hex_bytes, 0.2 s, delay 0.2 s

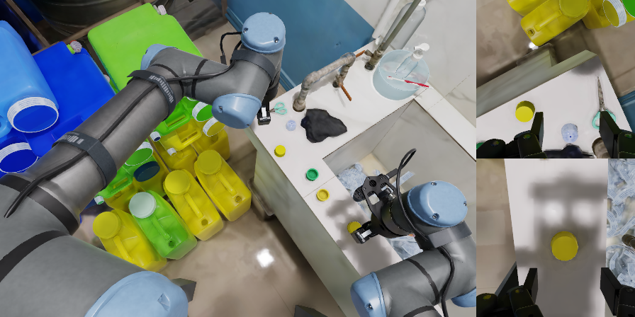R 316 796 102, 0 100 0, 86 0 51, 58. L 46 715 400, 3 100 7, -11 -6 99, 51. Camera 877, -2 94 35, 100 2 0

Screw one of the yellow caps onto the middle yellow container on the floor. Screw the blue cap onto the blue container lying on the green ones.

7F97FE80780080080057A64C7B092B833849578693
